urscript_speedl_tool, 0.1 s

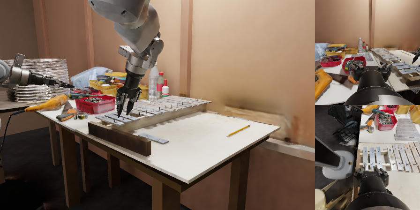R -131 239 879, -31 90 30, 69 -1 72, 38. L -400 164 1107, 78 27 57, 59 1 -81, 102. Camera 334, 0 23 97, 100 0 0

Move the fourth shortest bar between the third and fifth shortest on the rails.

speedl(in_tool([0.110, -0.044, 0.077, 0.00, 0.00, 0.00]), a=5) # right
rq_move(160) # right
speedl(in_tool([0.000, 0.000, 0.000, 0.00, 0.00, 0.00]), a=5) # left
rq_move(0) # left
